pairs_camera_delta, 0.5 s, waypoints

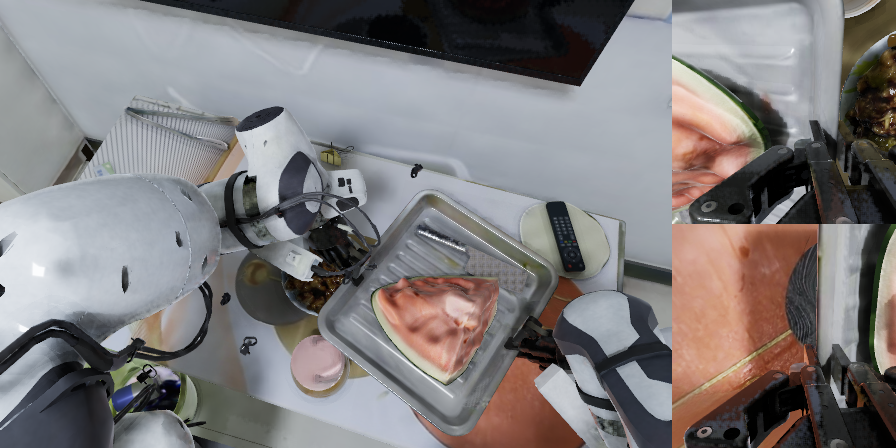R 297 203 796, -38 15 91, -68 -71 -16, 15. L 30 92 844, 37 67 64, -69 -26 67, 14. Camera 951, 0 -46 -89

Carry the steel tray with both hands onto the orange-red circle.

R: position x=+96 y=+31 z=+7 rotation rx=+0.4 ry=+0.3 rz=-0.7 grip=-15 | L: position x=+93 y=+38 z=+11 rotation rx=+0.1 ry=-0.2 rz=+0.2 grip=-14
